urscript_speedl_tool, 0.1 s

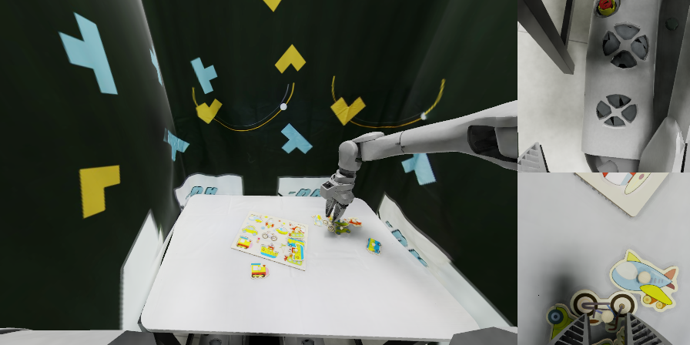R 341 547 529, 0 100 0, -36 0 93, 29. L -192 749 0, 1 97 24, 99 -4 12, 119. Base. Camera 598, 0 51 86, 100 -1 0

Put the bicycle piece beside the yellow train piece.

speedl(in_tool([-0.002, -0.032, 0.057, 0.06, 0.03, 0.02]), a=5) # right
rq_move(192) # right
speedl(in_tool([0.000, 0.000, 0.000, 0.00, 0.00, 0.00]), a=5) # left
rq_move(1) # left
set_base([0.000, 0.000, 0.00])
